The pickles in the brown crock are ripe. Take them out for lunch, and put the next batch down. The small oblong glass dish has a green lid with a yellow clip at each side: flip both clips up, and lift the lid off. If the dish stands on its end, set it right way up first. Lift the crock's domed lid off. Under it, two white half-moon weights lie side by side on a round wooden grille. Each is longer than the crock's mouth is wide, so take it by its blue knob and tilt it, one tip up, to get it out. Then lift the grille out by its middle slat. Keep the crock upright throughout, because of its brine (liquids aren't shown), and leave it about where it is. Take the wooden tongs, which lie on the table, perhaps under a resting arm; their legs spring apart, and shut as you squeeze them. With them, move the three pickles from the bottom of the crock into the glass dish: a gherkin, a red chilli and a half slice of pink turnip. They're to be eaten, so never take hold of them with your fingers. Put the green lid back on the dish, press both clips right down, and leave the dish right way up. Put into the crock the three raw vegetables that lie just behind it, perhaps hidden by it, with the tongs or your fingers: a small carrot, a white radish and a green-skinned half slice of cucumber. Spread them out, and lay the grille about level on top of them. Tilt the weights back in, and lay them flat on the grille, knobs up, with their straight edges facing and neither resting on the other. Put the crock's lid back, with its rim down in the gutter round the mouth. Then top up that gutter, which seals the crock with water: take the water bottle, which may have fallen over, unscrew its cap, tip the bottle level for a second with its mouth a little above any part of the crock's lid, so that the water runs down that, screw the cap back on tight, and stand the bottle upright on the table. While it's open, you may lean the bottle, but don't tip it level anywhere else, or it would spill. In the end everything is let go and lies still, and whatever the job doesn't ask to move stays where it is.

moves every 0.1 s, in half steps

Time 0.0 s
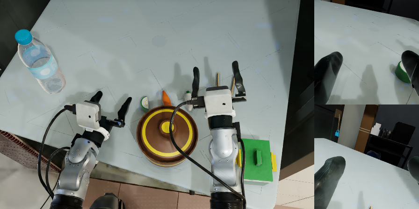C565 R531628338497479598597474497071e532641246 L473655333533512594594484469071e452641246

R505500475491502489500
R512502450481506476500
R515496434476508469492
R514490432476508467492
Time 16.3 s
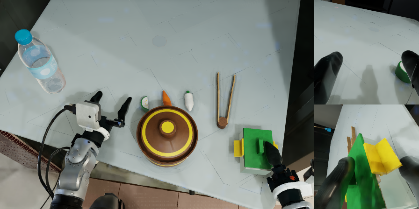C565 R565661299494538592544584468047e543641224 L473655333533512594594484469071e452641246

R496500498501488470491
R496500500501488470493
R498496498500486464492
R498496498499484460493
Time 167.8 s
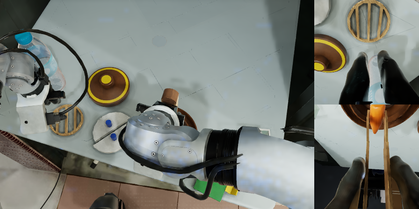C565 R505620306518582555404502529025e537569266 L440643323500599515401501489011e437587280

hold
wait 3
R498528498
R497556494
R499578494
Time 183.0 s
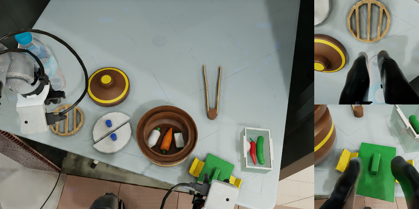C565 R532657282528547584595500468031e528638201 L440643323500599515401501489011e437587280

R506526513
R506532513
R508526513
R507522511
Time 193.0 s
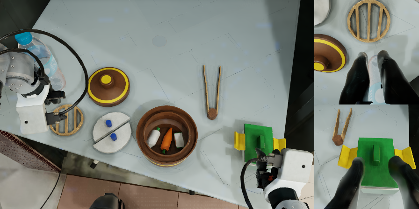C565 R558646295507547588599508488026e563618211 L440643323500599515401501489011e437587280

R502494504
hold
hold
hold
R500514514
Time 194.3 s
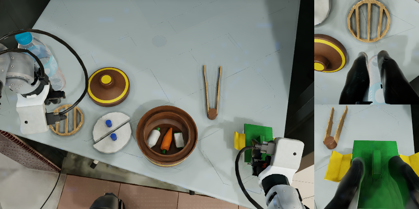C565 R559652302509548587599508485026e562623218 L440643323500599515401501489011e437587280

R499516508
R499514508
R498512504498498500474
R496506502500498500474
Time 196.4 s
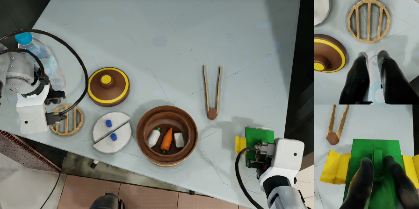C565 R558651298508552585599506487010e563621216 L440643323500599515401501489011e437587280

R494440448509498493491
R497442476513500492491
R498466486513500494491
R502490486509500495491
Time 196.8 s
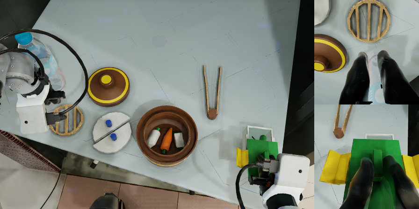C565 R557647290508551586599504488010e563616208 L440643323500599515401501489011e437587280

R504504481507502495491
R505500487509502493491
R503498490509500495491
R501498492507500495491
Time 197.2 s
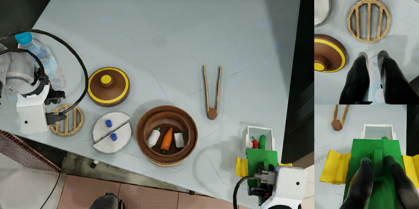C565 R557649287510550586599502488010e560617204 L440643323500599515401501489011e437587280

R501498494506500495491
R501498494506500497491
R501500492506500497491
R501498494506500497491
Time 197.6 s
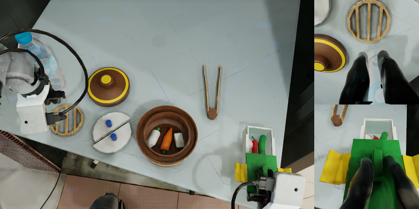C565 R556651284510550586599500488010e559617202 L440643323500599515401501489011e437587280

R502494500506500497491
R502492502506500497491
R502492504506502499491
R502492504
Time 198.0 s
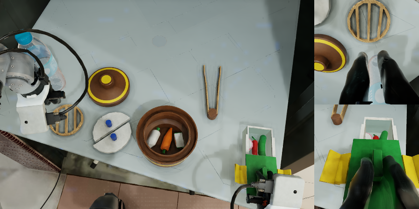C565 R556651284510550586599500489010e559617201 L440643323500599515401501489011e437587280

R502490504
R503490506
R502492504
R502494502
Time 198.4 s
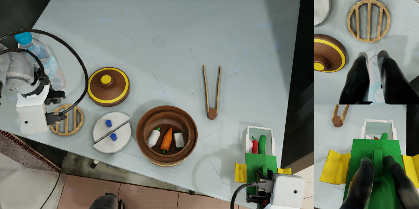C565 R556650284510548587599500488010e559617201 L440643323500599515401501489011e437587280

R502496502
hold
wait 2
R505500530499500506491
R509500559495502511491
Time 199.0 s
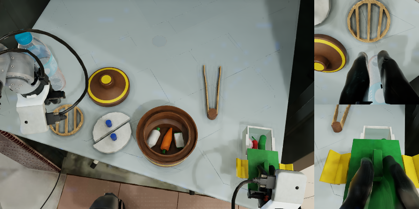C565 R557648289510546588599501488010e560618204 L440643323500599515401501489011e437587280

R508508553491502511491
R509520543485504514491
R511520545487504514491
R510514549489504513491
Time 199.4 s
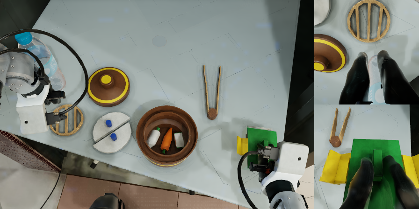C565 R558648300508549587599508487010e563621215 L440643323500599515401501489011e437587280

R507518525489502507491
R505526507490502503491
R504528502
R502520504
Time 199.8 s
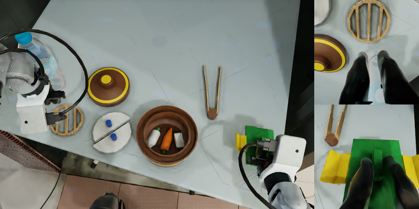C565 R559652301507553584598510485010e563622219 L440643323500599515401501489011e437587280

R502510504
R507502507
R511500511
R514500513
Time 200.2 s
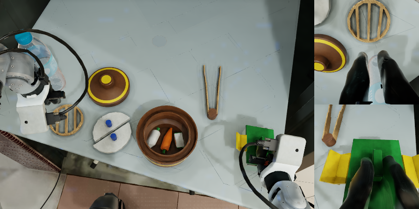C565 R560653302507553585598510485010e563623220 L440643323500599515401501489011e437587280

R516500512
R509504507503500494491
R504506504504500485491
R502508500508500481491
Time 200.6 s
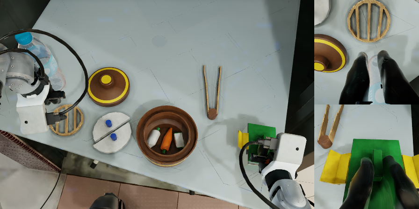C565 R561654304509551586599507485010e563623220 L440643323500599515401501489011e437587280

R498510500508500479491
R498506498505500487491
R498504498501500494491
R498504498498498498517
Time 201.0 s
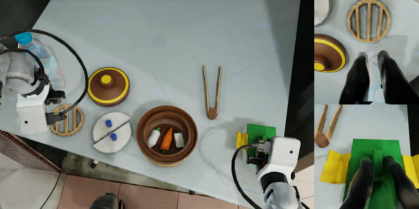C565 R560655303513547587599501485011e562625220 L440643323500599515401501489011e437587280

R498504498498498498517
R498504498498498498513
hold
hold
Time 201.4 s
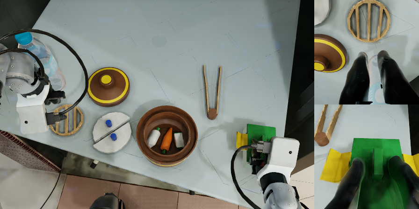C565 R560655303513547587599500485025e562625220 L440643323500599515401501489011e437587280

hold
hold
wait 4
R502468500500502504500
R502438498501502506500
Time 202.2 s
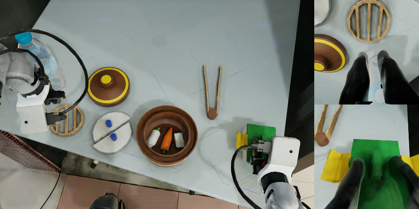C565 R561652303513548587599499486025e562623219 L440643323500599515401501489011e437587280

R505426491503504522507
R506432485502506536507
R512448483503510544510
R512460484505510544507
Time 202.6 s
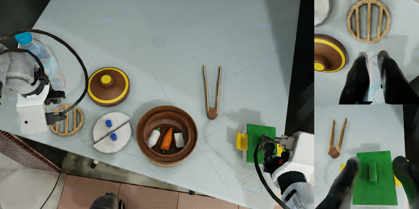C565 R562642301508549587597517482036e565618217 L440643323500599515401501489011e437587280

R514476484505510544507
R518488484503510544500
R518502482503510544500
R516510482503510542500
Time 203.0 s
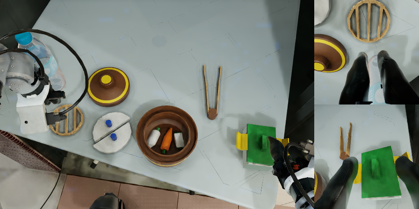C565 R564641298500549587589540477041e564618214 L440643323500599515401501489011e437587280

R513510488503508530500e485524492
R511510493503506522500e485526496
R509512493502506516500
R511516491500506514500
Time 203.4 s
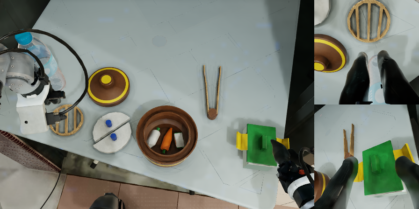C565 R565643296496547588582552476041e562622213 L440643323500599515401501489011e437587280

R509514491502504516500
R509516491500504516500
R509516491500504516500
R506510495499504510500e490516501
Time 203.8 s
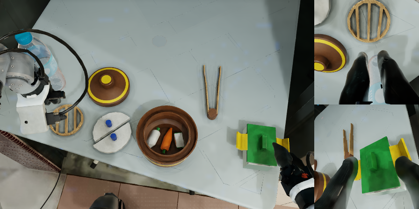C565 R566645295494547588577558474041e561623212 L440643323500599515401501489011e437587280

R504506496501504506500e490514501
R504502498
R504502498
R502500498
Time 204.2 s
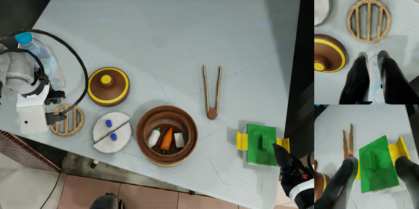C565 R566646295495547588577559474041e560625212 L440643323500599515401501489011e437587280

hold
hold
hold
hold
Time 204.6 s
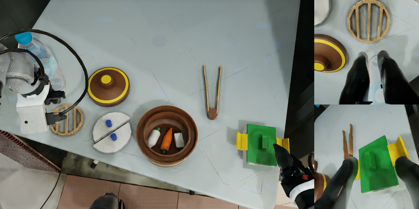C565 R566646295495546588576559473041e560625213 L440643323500599515401501489011e437587280

R506502517500500502494
R512506537500500502494
R515518543498500500490
R516530536496502498493
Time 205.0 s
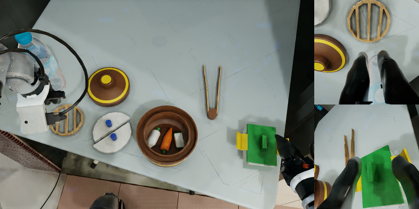C565 R568646301494545589575561474032e561626218 L440643323500599515401501489011e437587280

R512544521
R507550507
R500552500
R498544502
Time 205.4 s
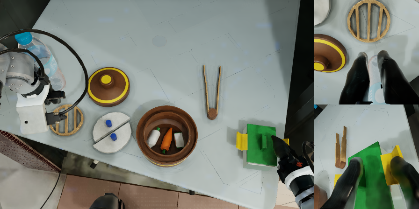C565 R569653303495546589575561473030e560627220 L440643323500599515401501489011e437587280

R496542502
R496540502
R494530501
R494520501
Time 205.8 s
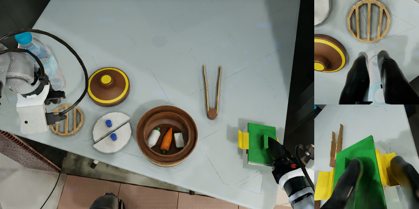C565 R568658303496544590575561474030e558630221 L440643323500599515401501489011e437587280

R494516497
R494516497494498501500
R499496494494498501500
R507478493494498501500
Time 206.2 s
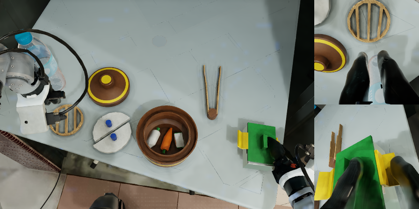C565 R569658303496545589575560473030e558629221 L440643323500599515401501489011e437587280

R503450494493496495500
R496426500497494490500
R484442504497492478500
R478470503496490466500e502498502
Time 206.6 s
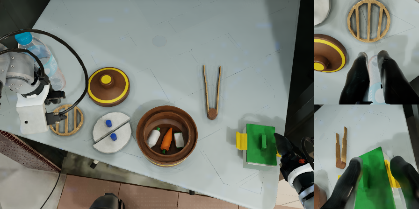C565 R568649303497548588581553474030e561625220 L440643323500599515401501489011e437587280

R476490503495488458500e498504502
R480494504495490454500
R479496506493488455500
R478496504493488453500
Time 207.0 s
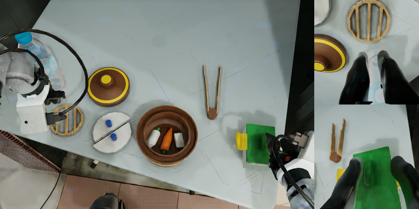C565 R564648303504551586593531478030e561626221 L440643323500599515401501489011e437587280

R480496504493488453500
R478498504495488454500
R478498504495488454500
R478498504495490452500
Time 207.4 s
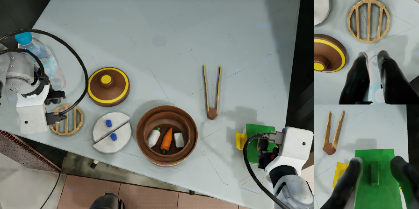C565 R560647304511552585599505484030e562625222 L440643323500599515401501489011e437587280

R478496504493490453500
R480498504493488453500
R480500502493488453500
R482500502493490453500
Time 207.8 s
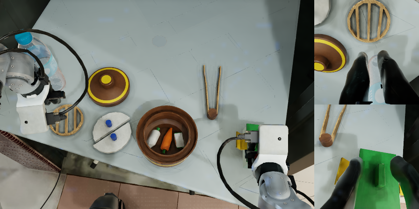C565 R556647305519551584597478491030e563624226 L440643323500599515401501489011e437587280

R480498502493490453500
R482498502493490453500
R482500502493490453500
R484500502493490453500
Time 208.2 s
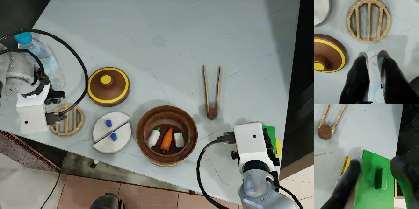C565 R553646305526549583590456498030e563623231 L440643323500599515401501489011e437587280

R488522501494492462500
R492544499497494472500
R500554502500498484500
R504550504501500492500
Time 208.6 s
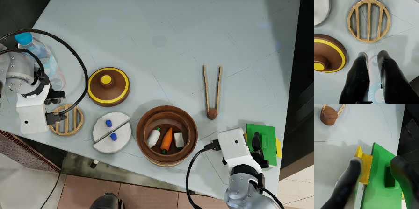C565 R551653305531547583581442503030e561626233 L440643323500599515401501489011e437587280

R506544503
R506542503
R506528503
R506516503
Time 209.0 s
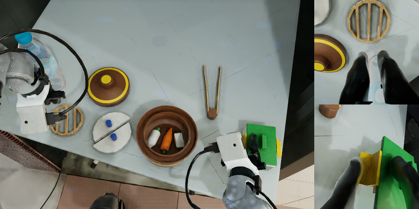C565 R552658306531545584581442501030e560627232 L440643323500599515401501489011e437587280

R506514497
R505514493496498496500
R497496494496498496500
R491480495495498494500
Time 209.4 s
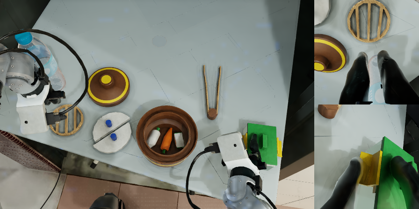C565 R552658305531545584581442502030e561627232 L440643323500599515401501489011e437587280

R491452493496500498500
R496426496
R506436479500502514500
R514454460497504527500
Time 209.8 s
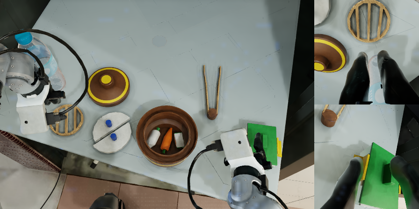C565 R552650302529550582584446503030e562624231 L440643323500599515401501489011e437587280

R518470450496506535500
R515470454500506538500
R507474475503504526500
R508474481505504524500
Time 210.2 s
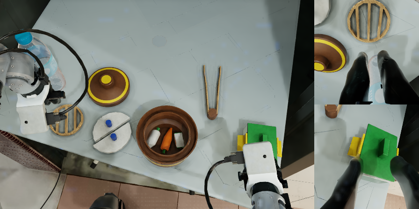C565 R554647293522557579593464501030e565619221 L440643323500599515401501489011e437587280

R510478479503504522500
R513484472501506522500
R509480491506502513500
R507484491503502510505
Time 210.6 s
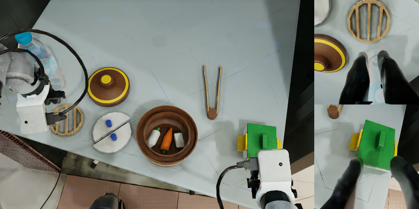C565 R556645289517560578597475498030e565617215 L440643323500599515401501489011e437587280

R509488489501502510505
R508492485499502512500
R509494487501502510500
R509494489501504510500
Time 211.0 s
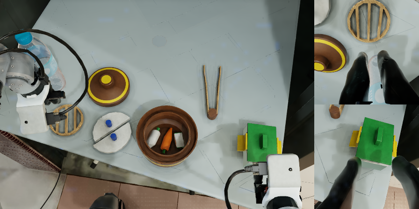C565 R557644286514561578598482497034e564616211 L440643323500599515401501489011e437587280

R509494489501504510500
R507494489501502508500
R505498493
R504498498
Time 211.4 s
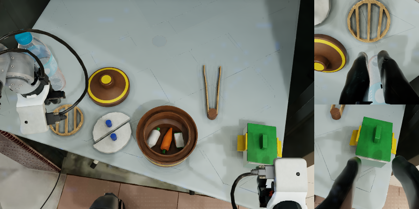C565 R557643285512561578599486496034e563616209 L440643323500599515401501489011e437587280

hold
hold
R504504500
R504504500
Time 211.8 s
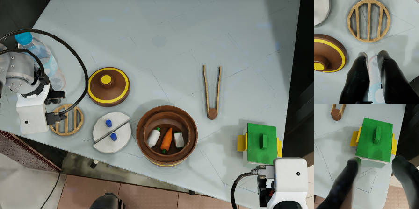C565 R557643285512561578599486496034e563616209 L440643323500599515401501489011e437587280

R504504500
R502504498
hold
hold
